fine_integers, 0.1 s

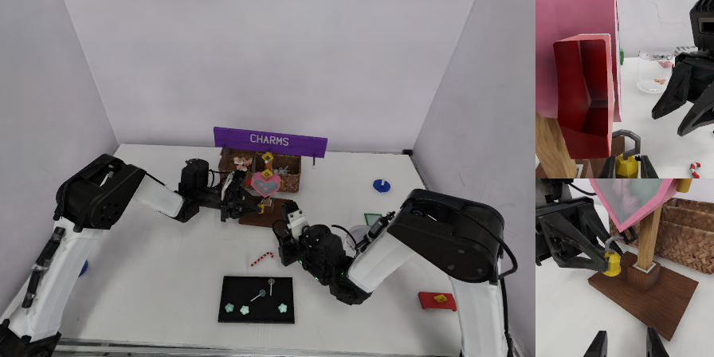R 333 -51 72, 82 51 -27, 53 -85 0, 27. L 400 13 86, -12 -99 -10, -99 12 0, 17. Camera -163 -11 691, 75 0 -67, 2 -100 2
33335,-5069,7227,-21841,-6203,-16497,2685,40021,1338,8578,11883,-13388,10764,1723

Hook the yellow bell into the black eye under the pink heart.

33335,-5069,7227,-21835,-6196,-16502,2665,40468,1634,8566,11692,-13583,10752,1042
